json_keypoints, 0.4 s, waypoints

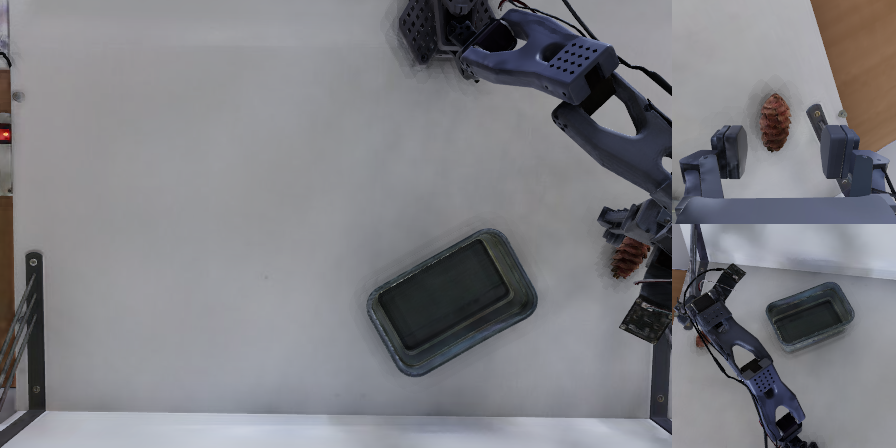R 217 219 66, 26 22 -94, 39 87 31, 63. Camera 156 -128 729, 7 1 -100, -2 100 1
{"arm": {"points": [186.4, 193.0, 178.5, 201.1, 183.5, 52.8, 233.6, 255.2, 78.4]}}

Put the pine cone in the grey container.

{"arm": {"points": [194.7, 188.2, 159.6, 210.3, 179.7, 34.1, 244.7, 248.9, 60.2]}}
